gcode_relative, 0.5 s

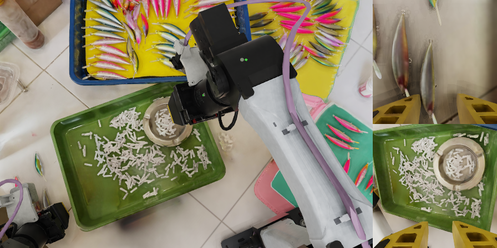R 295 -78 186, 15 41 -90, -2 -91 -41, 22. L 241 274 10, 42 -16 -89, -1 -98 18, 34. Camera 144 -16 768, 21 -9 -97, -39 -92 0

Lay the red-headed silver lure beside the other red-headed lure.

T1 G91 G1 X0.0 Y0.0 Z0.0 A0.0 B0.0 C0.0 S21.9
T2 G91 G1 X-11.3 Y-0.4 Z79.0 A-0.3 B0.6 C-0.1 S60.5
